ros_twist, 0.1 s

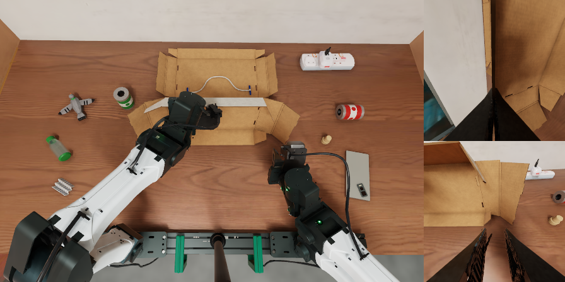R 259 -181 121, 88 6 -48, 6 -100 0, 30. L 384 99 189, 80 0 -60, -60 -1 -80, 3. Camera 65 30 790, 32 -1 -95, 0 -100 1

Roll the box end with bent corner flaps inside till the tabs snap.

right_twist: {linear: {x: 0.023, y: -0.005, z: -0.007}, angular: {x: 0.00, y: 0.00, z: 0.00}}
right_gripper: {position: 0.030}
left_twist: {linear: {x: 0.006, y: 0.005, z: -0.037}, angular: {x: 0.04, y: -0.62, z: -0.09}}
left_gripper: {position: 0.000}
